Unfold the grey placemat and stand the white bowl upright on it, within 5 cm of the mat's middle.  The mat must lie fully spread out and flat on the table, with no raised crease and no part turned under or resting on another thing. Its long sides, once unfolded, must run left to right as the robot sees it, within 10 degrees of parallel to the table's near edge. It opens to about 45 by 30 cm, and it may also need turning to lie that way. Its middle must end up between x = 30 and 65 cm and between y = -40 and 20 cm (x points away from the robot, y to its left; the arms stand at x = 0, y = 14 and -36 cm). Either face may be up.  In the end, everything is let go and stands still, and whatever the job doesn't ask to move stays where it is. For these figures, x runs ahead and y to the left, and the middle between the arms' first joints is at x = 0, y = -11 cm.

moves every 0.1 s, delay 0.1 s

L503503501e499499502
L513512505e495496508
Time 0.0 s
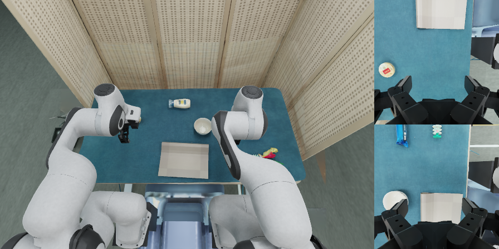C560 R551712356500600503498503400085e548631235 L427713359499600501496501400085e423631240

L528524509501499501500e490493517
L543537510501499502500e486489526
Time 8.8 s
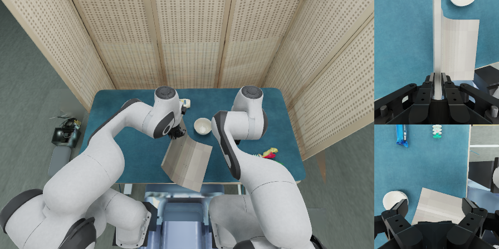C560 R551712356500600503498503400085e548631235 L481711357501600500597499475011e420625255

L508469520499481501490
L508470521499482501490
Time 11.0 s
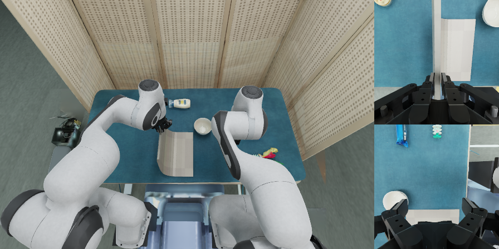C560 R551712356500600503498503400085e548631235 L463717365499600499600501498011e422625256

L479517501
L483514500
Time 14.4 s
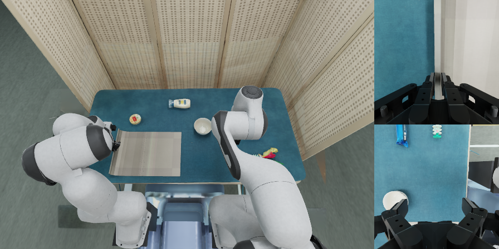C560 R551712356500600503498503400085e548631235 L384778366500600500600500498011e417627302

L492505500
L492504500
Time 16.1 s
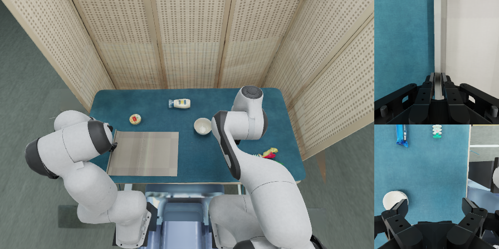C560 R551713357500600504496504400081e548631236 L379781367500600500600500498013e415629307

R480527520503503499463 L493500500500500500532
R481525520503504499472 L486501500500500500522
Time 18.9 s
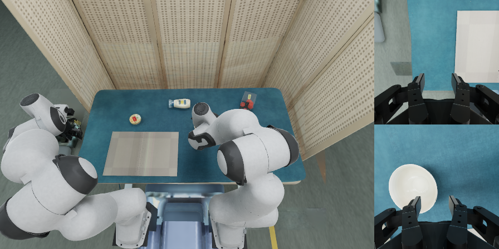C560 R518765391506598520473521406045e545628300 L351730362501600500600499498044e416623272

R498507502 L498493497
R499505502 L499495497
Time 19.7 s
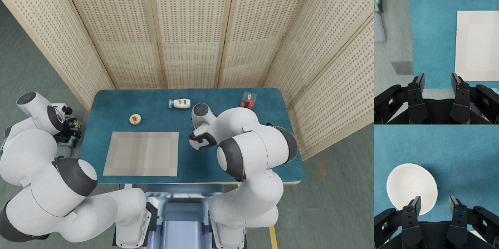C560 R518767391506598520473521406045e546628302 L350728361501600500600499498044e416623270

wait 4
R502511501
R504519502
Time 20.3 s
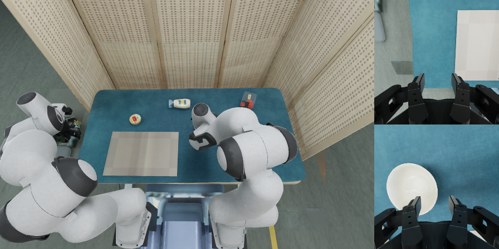C560 R518768391506598520473521406045e546629304 L350728361501600500600499498044e416623270

R505523502
R504516503
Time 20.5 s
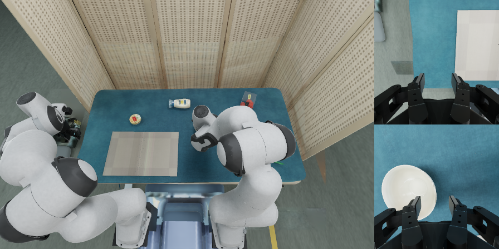C560 R519772392506598520473520406045e546630306 L350728361501600500600499498044e416623270

R502509503
R500508502
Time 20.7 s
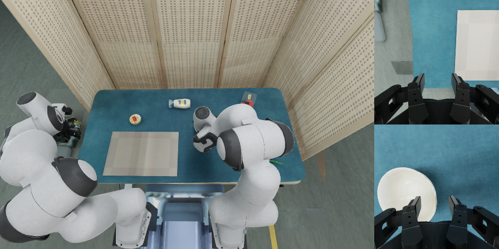C560 R520775392506598520473521406045e547632310 L350728361501600500600499498044e416623270

R500508502
R500508502
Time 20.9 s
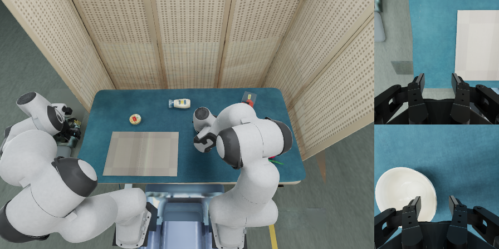C560 R520777392506598520473521406045e546633311 L350728361501600500600499498044e416623270

R500506502
R500506502
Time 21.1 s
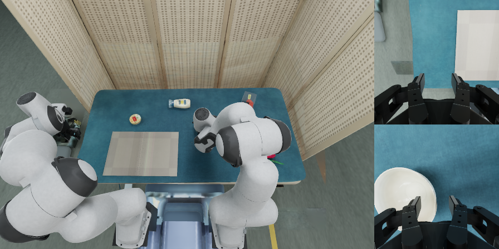C560 R520779393506598520473521406045e546634313 L350728361501600500600499498044e416623270

R501506502
R500504502500500500460
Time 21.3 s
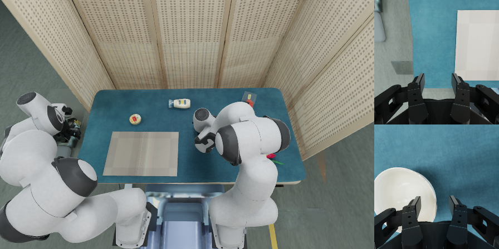C560 R520780393506598520473521406045e546634314 L350728361501600500600499498044e416623270

R500501501500500500460
R500499500500500500460
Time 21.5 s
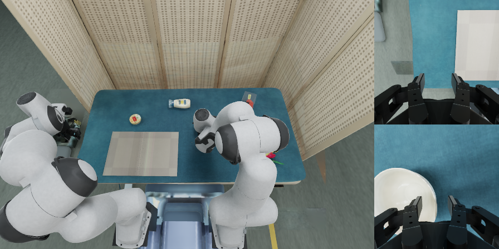C560 R520781393506598520473521406033e546635315 L350728361501600500600499498044e416623270

R500499499500500500467
R500499499500500500476
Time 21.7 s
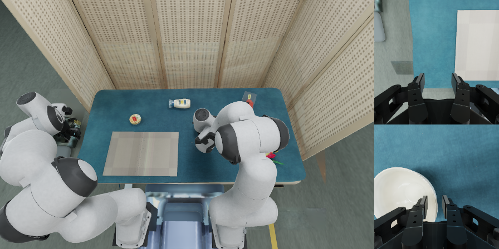C560 R520781393506598520473521406020e546635315 L350728361501600500600499498044e416623270

R500499500500500500484
R500499500500500500493
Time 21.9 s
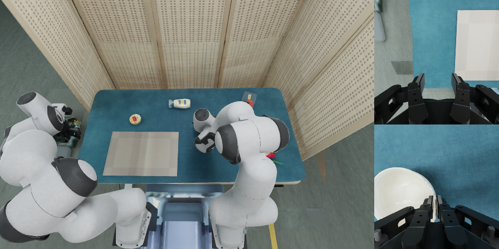C560 R520781393506598520473521406004e546635315 L350728361501600500600499498044e416623270

hold
hold
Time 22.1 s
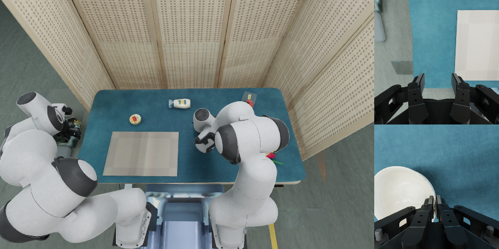C560 R520781393506598520473521406004e546635315 L350728361501600500600499498044e416623270

R487483493
R473466488
R465469484
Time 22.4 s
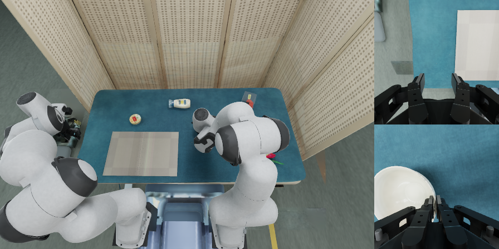C560 R517777392505598520473521406004e545633311 L350728361501600500600499498044e416623270

R468486484
R471502487
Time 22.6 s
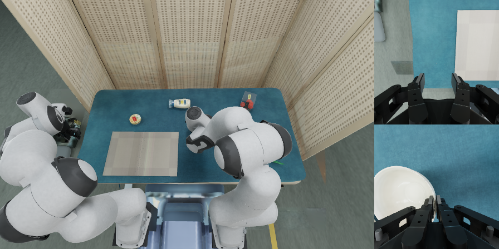C560 R508770387506598520473521406004e543630305 L350728361501600500600499498044e416623270

R470502489
R467498489
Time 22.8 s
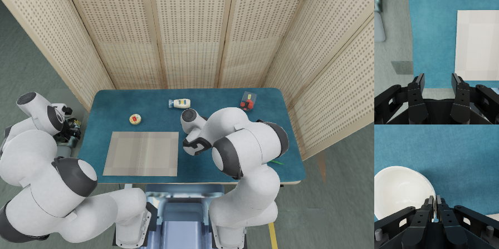C560 R501771385505598520473520406004e541630305 L350728361501600500600499498044e416623270

R467500487
R468500488
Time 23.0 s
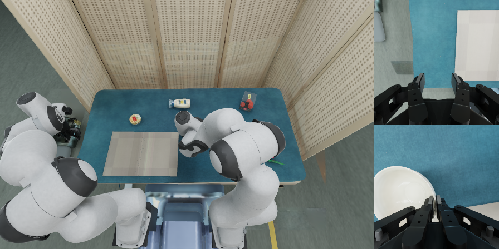C560 R496771382505598520473520406004e539630304 L350728361501600500600499498044e416623270

R469501489
R468501488
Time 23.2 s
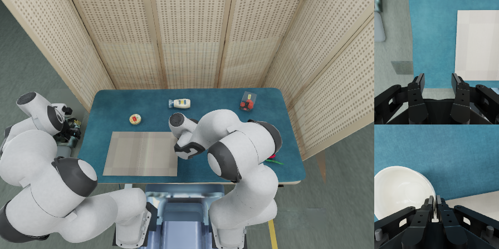C560 R489771380505598520473521406004e538630304 L350728361501600500600499498044e416623270

R467501488
R467501489
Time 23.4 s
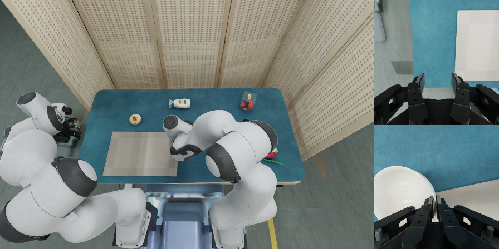C560 R481771376505598520473520406004e535631304 L350728361501600500600499498044e416623270

R468501489
R468501489
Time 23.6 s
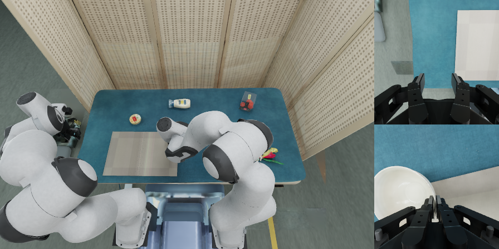C560 R475771374505598520473520406004e533631305 L350728361501600500600499498044e416623270

R468501489
R467501488
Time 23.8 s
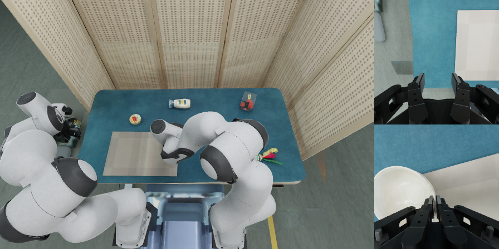C560 R467771371505598520473520406004e530632305 L350728361501600500600499498044e416623270

R467501488
R467501489
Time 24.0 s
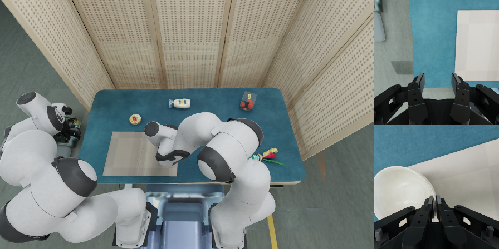C560 R462771368505598520473520406004e529633306 L350728361501600500600499498044e416623270

R467501489
R467502489
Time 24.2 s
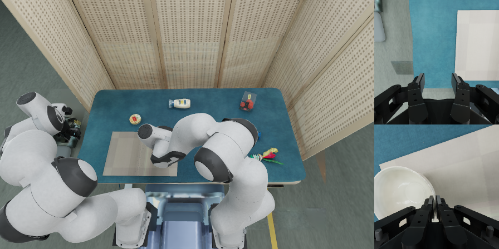C560 R455771365505598520473520406004e526634306 L350728361501600500600499498044e416623270

R467501488
R467501488
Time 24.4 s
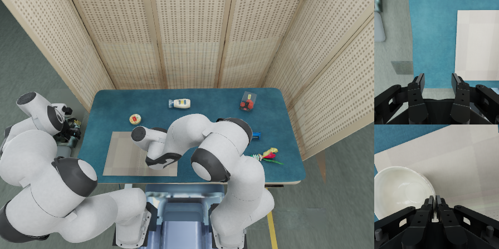C560 R446771362505598520473520406004e522636307 L350728361501600500600499498044e416623270

R467501488
R467501489
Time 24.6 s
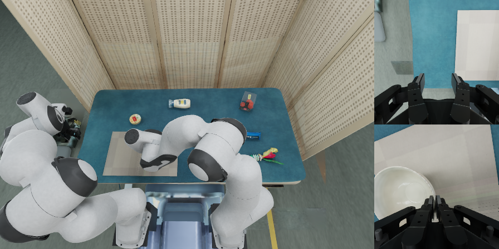C560 R440771359506598520473520406004e519638308 L350728361501600500600499498044e416623270

R468502490
R481501495
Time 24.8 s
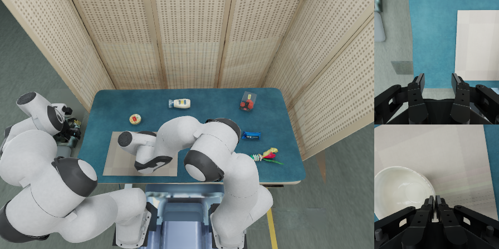C560 R433772356506598520473520406004e516640309 L350728361500600500600499498044e416623270

R485505496
R486508497
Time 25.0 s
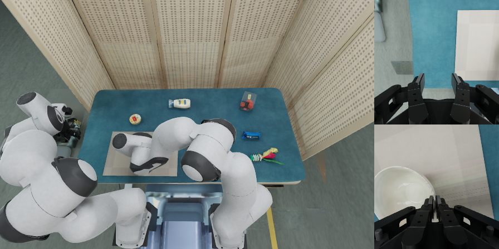C560 R431772355506598520473520406004e514641309 L350728361501600500600499498044e416623270

R481509494
R485507496
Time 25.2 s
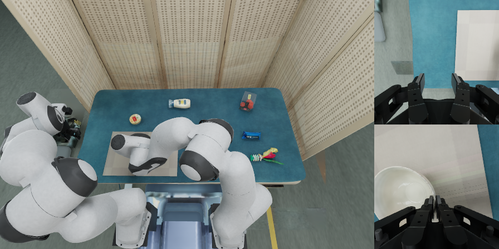C560 R427774354506598519473520406004e513642310 L350728361501600500600499498044e416623270

R491506500
R495508501
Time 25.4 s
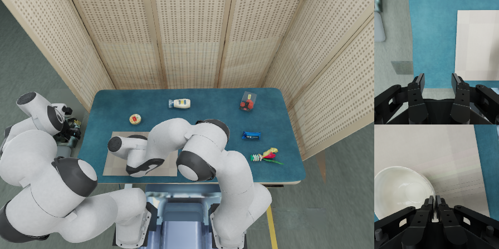C560 R425775353506598519473520406004e511644311 L350728361501600500600499498044e416623270

R496510500
R495508501e490504496
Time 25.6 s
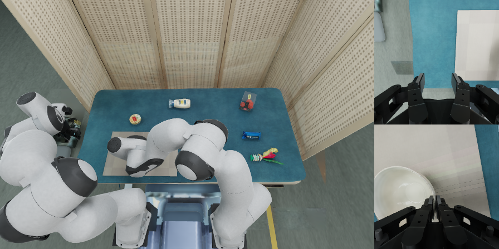C560 R424777353506598519473520406004e510645311 L350728361501600500600499498044e416623270

R495506502e490503495
R495506500
